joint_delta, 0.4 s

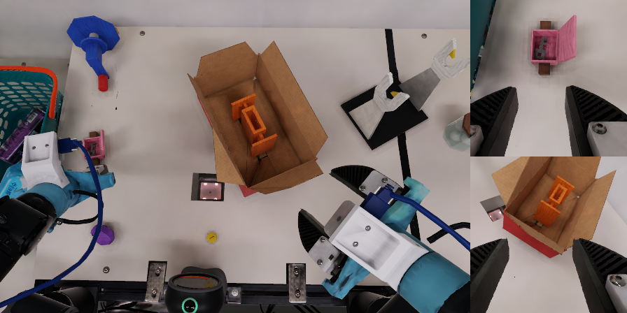R joints 39 38 -46 -4 54 -19, 182 -151 240, 61 44 -66, 76 -57 32, 61. L joints -19 64 -30 24 37 -45, 250 274 73, 49 10 -87, 19 -98 -1, 44. Camera 110 -32 700, 27 1 -96, 1 -100 -1

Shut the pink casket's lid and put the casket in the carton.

R500500500500500500499 L550622531584348438492
